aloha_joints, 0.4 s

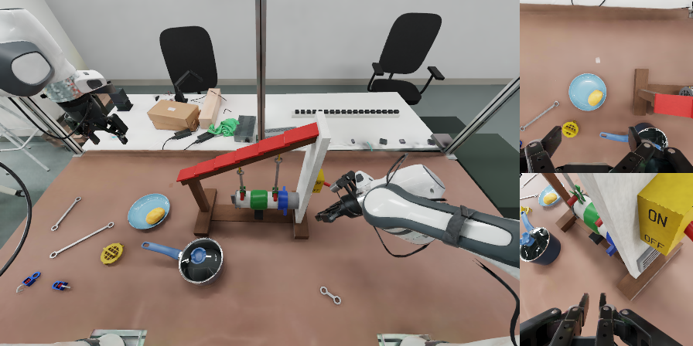R joints 18 -18 14 -148 51 146 -47, 402 -214 271, 14 53 -84, 66 -68 -32, 16. L joints 0 -1 -3 -91 -1 92 -4, 559 486 481, 3 -2 -100, 2 -100 2, 86. Camera 69 1 930, 63 0 -78, 0 -100 0
[0.004, -0.012, -0.056, -1.587, -0.022, 1.606, -0.072, 1.00, 0.309, -0.317, 0.242, -2.587, 0.889, 2.541, -0.824, 0.18]

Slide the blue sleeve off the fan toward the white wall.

[0.004, -0.012, -0.056, -1.587, -0.022, 1.606, -0.072, 1.00, 0.169, -0.296, 0.523, -2.513, 0.389, 2.419, -0.087, 0.26]
